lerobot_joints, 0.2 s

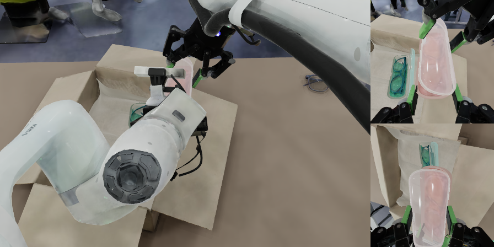R joints 48 0 -25 -111 30 117 18, 508 -87 223, -7 47 -88, -11 -88 -46, 58. L joints 34 -41 -84 -134 0 168 -65, 425 -76 193, 78 -14 -61, -5 -98 17, 58. Camera -99 -88 826, 62 -1 -78, -1 -100 0
{"right_j1.pos": 48.3, "right_j2.pos": 0.2, "right_j3.pos": -25.4, "right_j4.pos": -110.8, "right_j5.pos": 29.6, "right_j6.pos": 116.7, "right_j7.pos": 18.0, "right_grip.pos": 67, "left_j1.pos": 33.6, "left_j2.pos": -41.1, "left_j3.pos": -84.2, "left_j4.pos": -133.8, "left_j5.pos": 0.2, "left_j6.pos": 168.2, "left_j7.pos": -65.3, "left_grip.pos": 67}

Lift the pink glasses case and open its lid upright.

{"right_j1.pos": 47.4, "right_j2.pos": -2.8, "right_j3.pos": -26.6, "right_j4.pos": -116.8, "right_j5.pos": 41.2, "right_j6.pos": 120.8, "right_j7.pos": 9.1, "right_grip.pos": 22, "left_j1.pos": 33.5, "left_j2.pos": -40.3, "left_j3.pos": -84.3, "left_j4.pos": -135.3, "left_j5.pos": -1.0, "left_j6.pos": 171.5, "left_j7.pos": -66.7, "left_grip.pos": 22}
